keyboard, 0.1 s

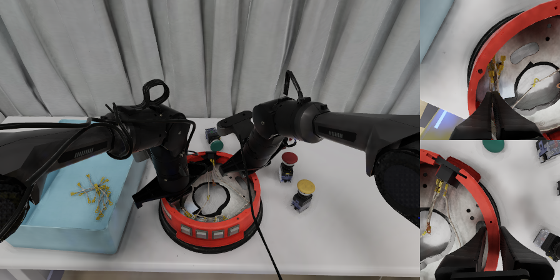R 83 491 454, -12 94 32, 88 -5 47, 18. L -69 486 360, 1 100 8, 84 -6 53, 1. Camera 552, 0 66 75, 100 1 0

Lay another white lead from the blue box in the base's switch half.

R> x5 L> r2 w1 x1
